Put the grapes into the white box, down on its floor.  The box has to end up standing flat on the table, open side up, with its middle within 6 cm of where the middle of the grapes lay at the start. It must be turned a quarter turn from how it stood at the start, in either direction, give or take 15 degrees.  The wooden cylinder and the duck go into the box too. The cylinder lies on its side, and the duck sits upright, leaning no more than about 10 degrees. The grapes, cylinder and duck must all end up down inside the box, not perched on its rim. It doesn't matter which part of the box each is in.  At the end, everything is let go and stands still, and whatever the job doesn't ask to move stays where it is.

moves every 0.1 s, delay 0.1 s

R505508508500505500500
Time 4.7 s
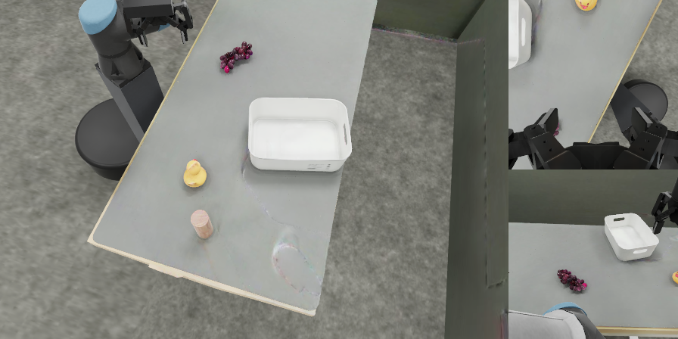C563 R444649410498600501401498487085

R510516516500509500500
R518531532500517500500
R523540541500522500500
R527548550500527500500
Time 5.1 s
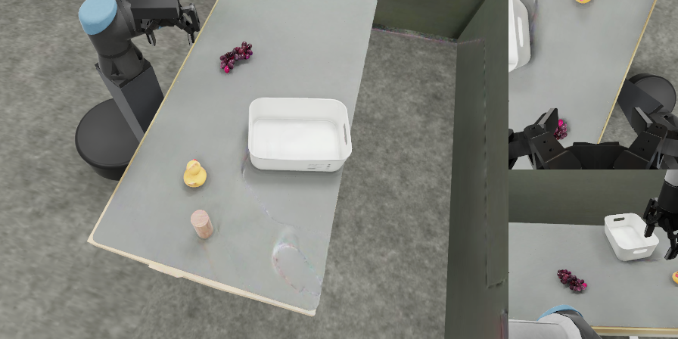C563 R448655416498600501400498501085

R529550551499528500500
R529552552499528500500
R529552552500528500500
R528552552500528499500
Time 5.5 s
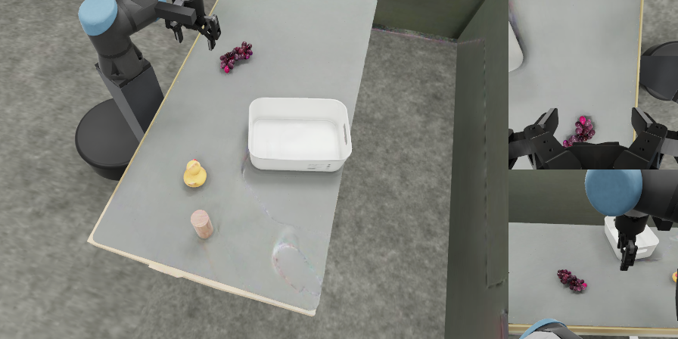C563 R459672434499600500406499535085

R528552553500528500500
R527551551500527500500
R526549549500526500500
R520539539500521500500
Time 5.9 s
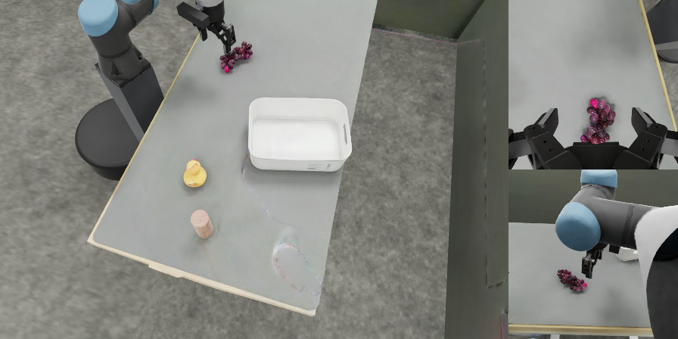C563 R470690451500600500424500565085

R515531532500516501500
R506517516501508501500
R501509508500503501500
R497502501
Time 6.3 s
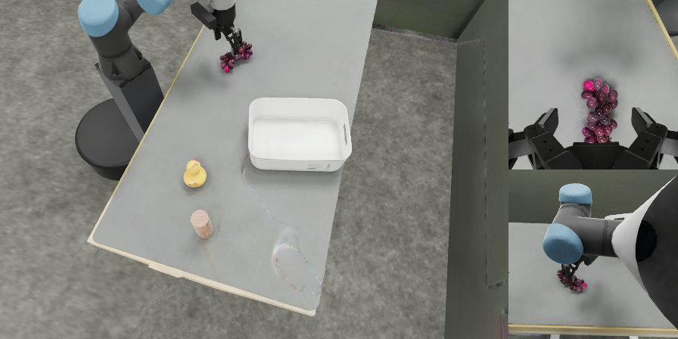C563 R476700461500600500437500578085

R498502502
R498501501
R498501501
R498501501
R499502501
R499501501
R499501500
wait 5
R498514505501501500500
R498527509
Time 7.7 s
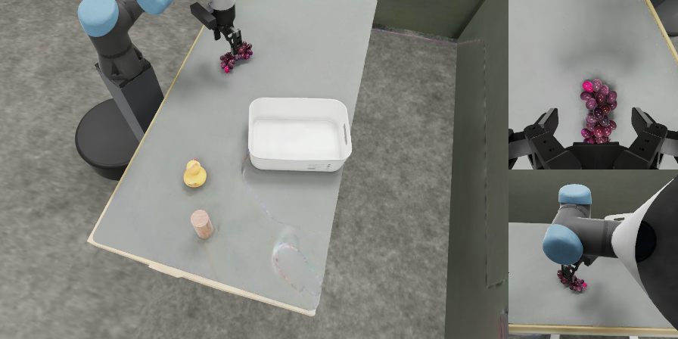C563 R475700461500600500437500578085

R498540508
R500542504
R499537501
R499530501
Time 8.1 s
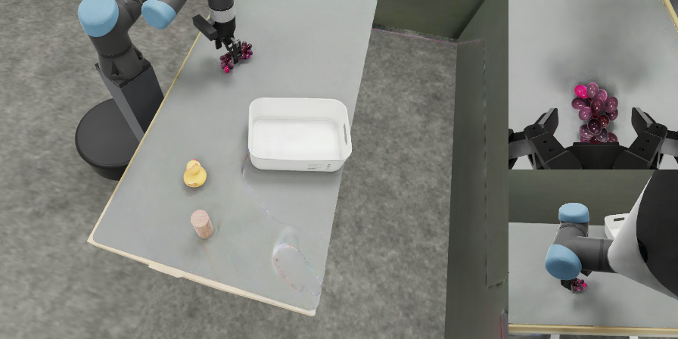C563 R475713463500600500438500578085

R499516501500500500460
R500507500500500500460
R500501500500500500460
R499500500500500500460
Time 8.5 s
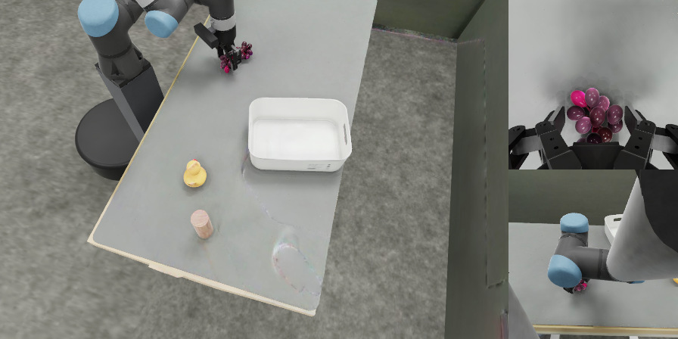C563 R475718463500600500438500578062

R500500500500500500460
R499500501500500500460
R499501501500500501460
hold
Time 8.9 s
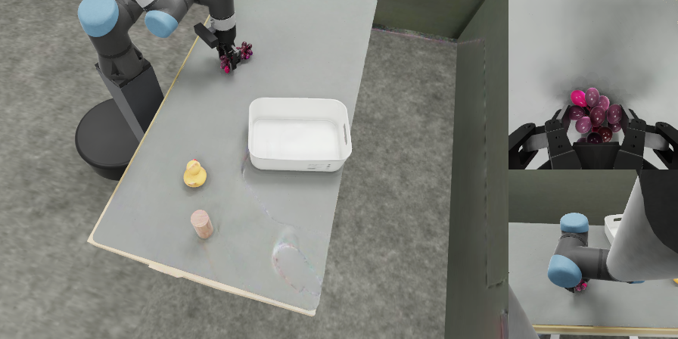C563 R475718463500600500438500578056

hold
hold
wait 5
R500489500
R500477500
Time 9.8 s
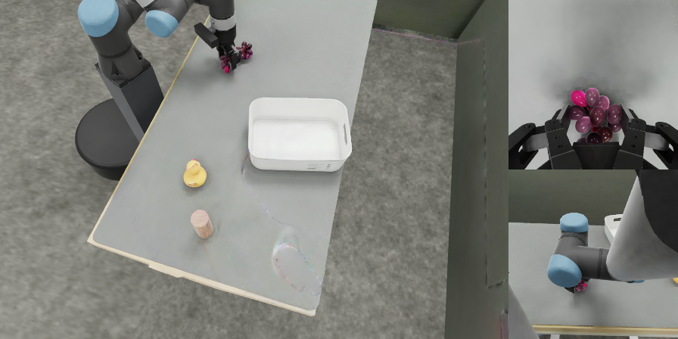C563 R475718463500600500438500578056

R503456496
R507444492
R520443475500498499490
R531452462500495499490
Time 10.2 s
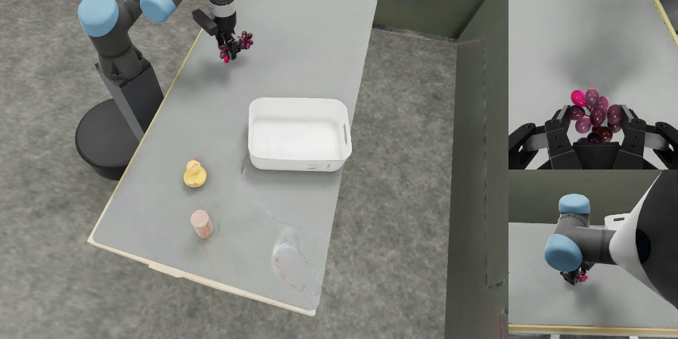C563 R476703461499600500438499578056

R541470447500493499490
R545482444500493500490
R546492441500493500490
R547493441500493500490
